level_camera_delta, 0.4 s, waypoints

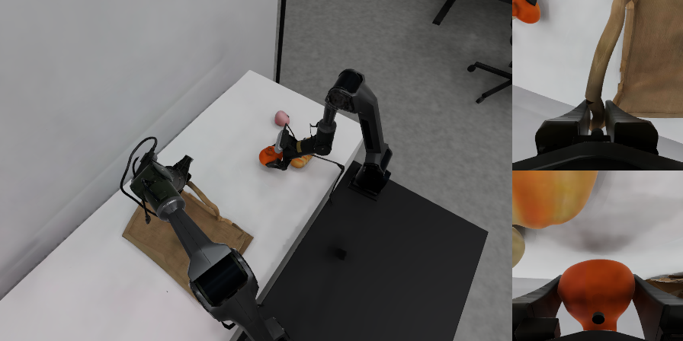R 56 964 632, -76 63 18, -23 0 -97, 74. L -210 740 404, 4 88 48, -54 42 -73, 16. Camera 1021, 0 86 51, 100 0 0

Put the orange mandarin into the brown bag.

R462488455493473508494 L500500500500500500495
